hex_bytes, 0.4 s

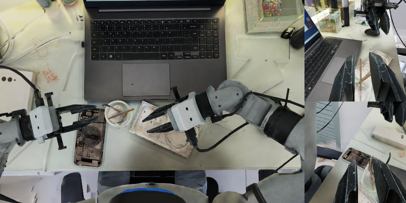R 2 678 14, -89 31 -32, -36 -9 93, 17. L -110 665 38, 95 17 24, 25 -1 -97, 15. Camera 862, 1 100 9, 100 -1 0

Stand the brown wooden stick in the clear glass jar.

done
